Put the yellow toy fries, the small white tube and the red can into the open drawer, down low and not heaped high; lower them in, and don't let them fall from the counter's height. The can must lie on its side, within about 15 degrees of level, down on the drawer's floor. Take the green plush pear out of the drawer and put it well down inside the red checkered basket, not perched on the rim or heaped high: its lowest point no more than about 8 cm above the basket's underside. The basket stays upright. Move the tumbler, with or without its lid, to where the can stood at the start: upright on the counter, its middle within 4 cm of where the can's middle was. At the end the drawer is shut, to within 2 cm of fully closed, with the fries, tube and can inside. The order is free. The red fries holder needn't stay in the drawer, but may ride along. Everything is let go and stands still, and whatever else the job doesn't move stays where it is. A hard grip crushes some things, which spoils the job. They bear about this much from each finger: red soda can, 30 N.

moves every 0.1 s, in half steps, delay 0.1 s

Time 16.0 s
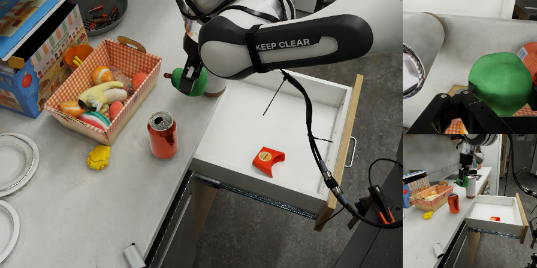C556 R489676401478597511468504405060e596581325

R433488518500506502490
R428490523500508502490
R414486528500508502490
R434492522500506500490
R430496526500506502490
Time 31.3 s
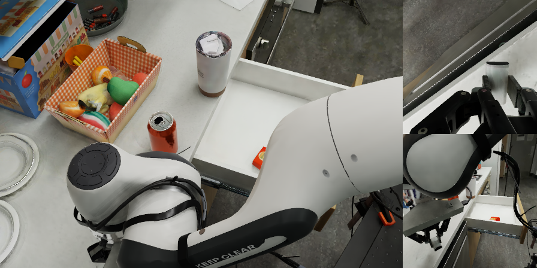C556 R464703313500600500414500449027e575591305

R500494500
R500496500
hold
hold
hold
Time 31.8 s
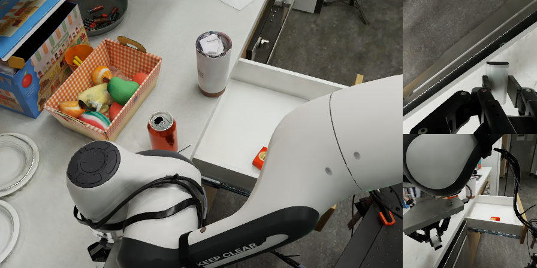C556 R464702313500600500414500449027e576590305

hold
R522498520
R546496538500498502490
R550494540
R561496551
R564496559
R568500566
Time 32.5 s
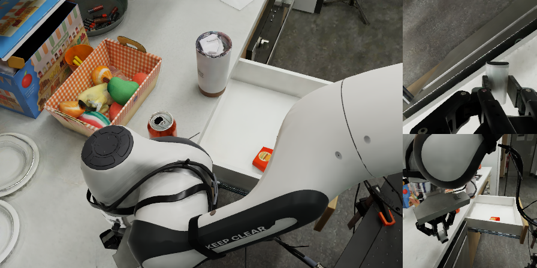C556 R471701320502600500414501448027e580588307

R553502551
R551506556501500506490
R551508558501500506490
R556512569501500508490
R545510554501500508490
